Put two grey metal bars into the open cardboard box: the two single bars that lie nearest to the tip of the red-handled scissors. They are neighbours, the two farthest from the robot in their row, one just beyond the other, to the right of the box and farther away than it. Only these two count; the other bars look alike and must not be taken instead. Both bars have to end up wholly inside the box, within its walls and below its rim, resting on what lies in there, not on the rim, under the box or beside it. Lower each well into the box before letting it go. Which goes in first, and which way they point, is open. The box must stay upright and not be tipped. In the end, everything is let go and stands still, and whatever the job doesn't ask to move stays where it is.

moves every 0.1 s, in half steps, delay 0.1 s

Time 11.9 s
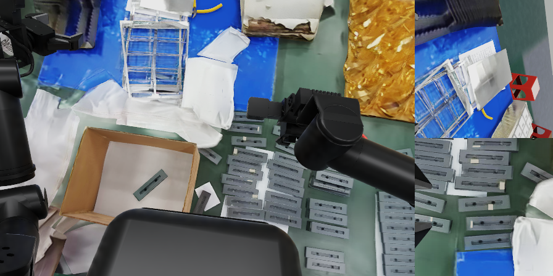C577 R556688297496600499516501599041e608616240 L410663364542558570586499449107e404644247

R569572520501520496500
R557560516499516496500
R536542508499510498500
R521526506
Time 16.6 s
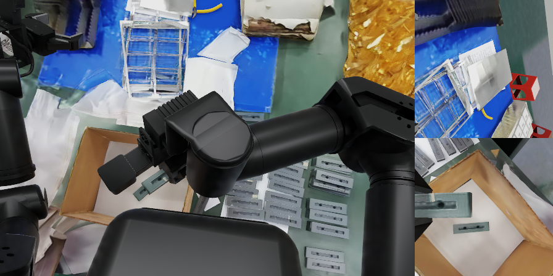C577 R478651265485596475436509576028e565604273 L410663364542558570586499449107e404644247

R434522470497480509490
R459520482498488507490
R475516487499492503490e482502502
R488508495e490494503
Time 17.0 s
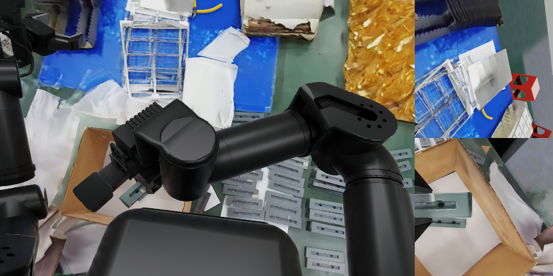C577 R467655260483594471427507568028e556608273 L410663364542558570586499449107e404644247

R496500499
hold
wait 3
R500514500
R501528497502502499490
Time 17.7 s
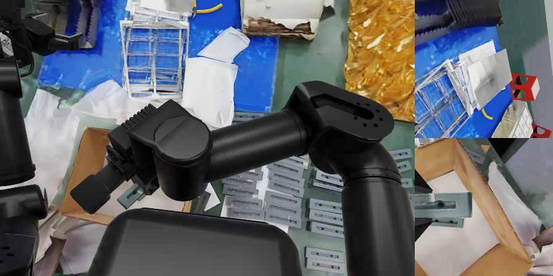C577 R466656259483594471426507567028e555608273 L410663364542558570586499449107e404644247

R503562495503504495490
R506586492502506493490
R507602489502506493490
R505606490502504493490
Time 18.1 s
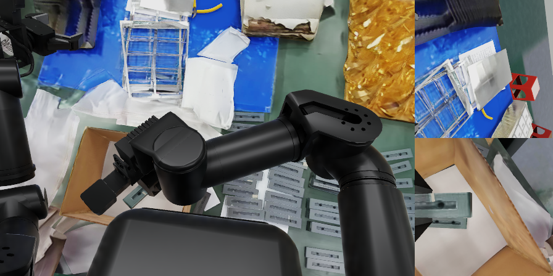C577 R466669259484595474428507569028e555613271 L410663364542558570586499449107e404644247

R505608488500504494490
R504608486e494558468
R504600486501502496490e496558466
R504596486
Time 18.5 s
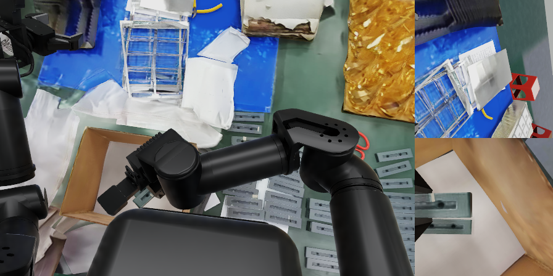C577 R466689258487596477430508571028e554622266 L410663364542558570586499449107e404644247

R500576487499502498490
R503562491
R500540494
R501526496
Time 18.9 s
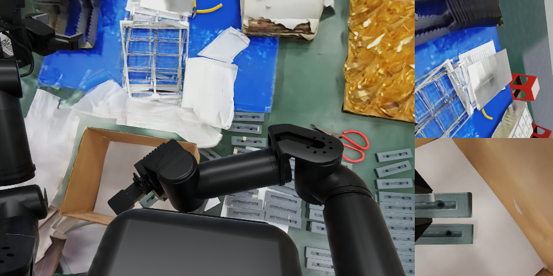C577 R467704256488597477431508572028e552629262 L410663364542558570586499449107e404644247

R499512498500500500521e500518485
R499506498500500500521e502518485
R500502494497502499517
R501502497497500499505
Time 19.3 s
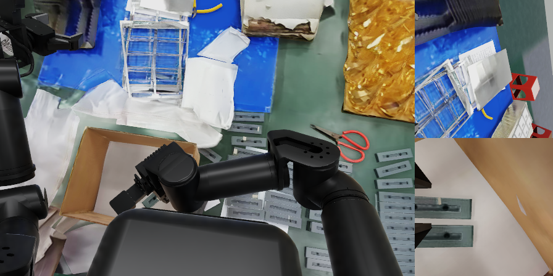C577 R467706256488597477431508572043e552632260 L410663364542558570586499449107e404644247

hold
hold
hold
hold
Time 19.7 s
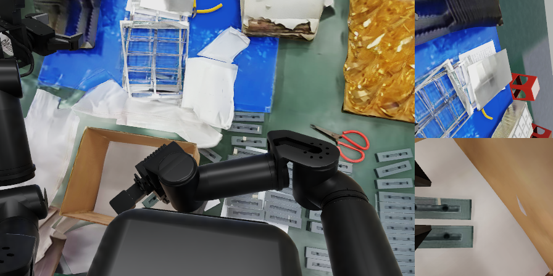C577 R467706256488597477431509572047e552632260 L410663364542558570586499449107e404644247

R500482500
R499464503501500502500
R497422509499498504500
R500390513497496505500
R496368520500496506500
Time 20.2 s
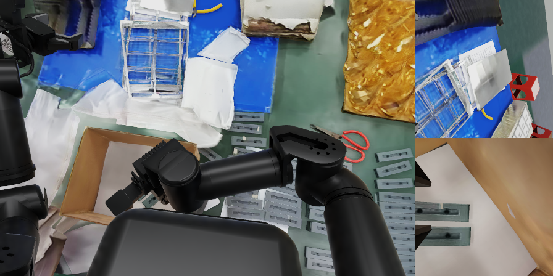C577 R467696256488596474430510571047e554629262 L410663364542558570586499449107e404644247

R498364520500496506500e512458526
R504366520500498506500e514456525
R510372520498500507500
R524396524499502504500
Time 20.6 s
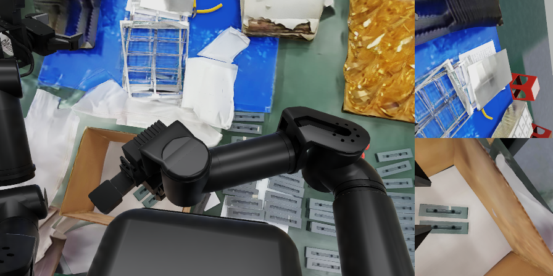C577 R468669258485595472429509569047e556620268 L410663364542558570586499449107e404644247

R535420525499504504500
R534458516500506500500
R527482513e528464510
R514496504e518472509
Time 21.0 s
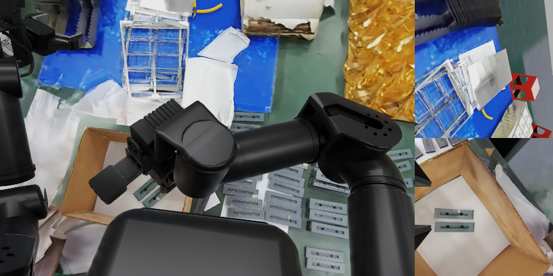C577 R473656262483594471430509571047e562614270 L410663364542558570586499449107e404644247

R507496508
hold
hold
hold
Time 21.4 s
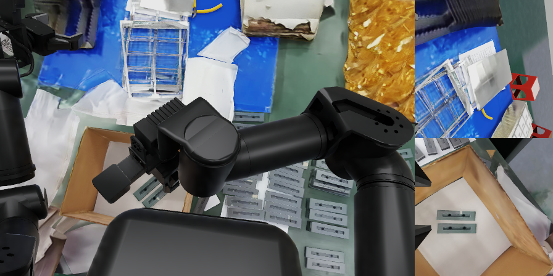C577 R475655262483594471431509571047e563611271 L410663364542558570586499449107e404644247

hold
hold
hold
hold
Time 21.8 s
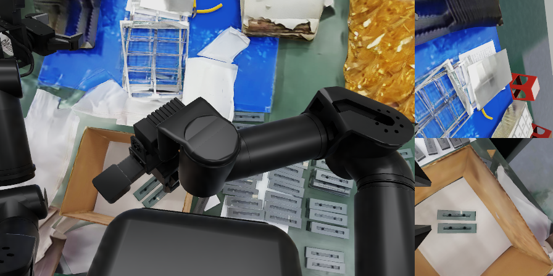C577 R475655262483594472431509571047e563610271 L410663364542558570586499449107e404644247

hold
hold
hold
hold
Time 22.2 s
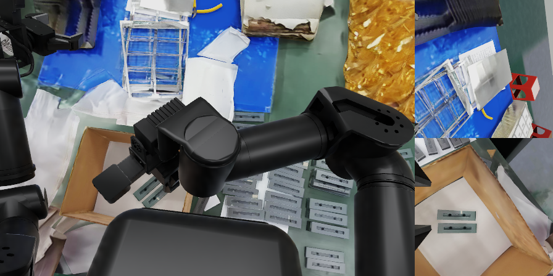C577 R475655262483594472431509571047e563610271 L410663364542558570586499449107e404644247

hold
hold
hold
hold
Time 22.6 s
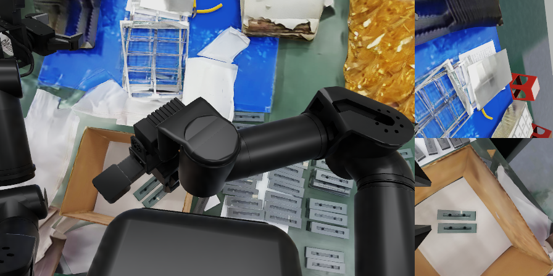C577 R475655262483594472431509571047e563610271 L410663364542558570586499449107e404644247

done
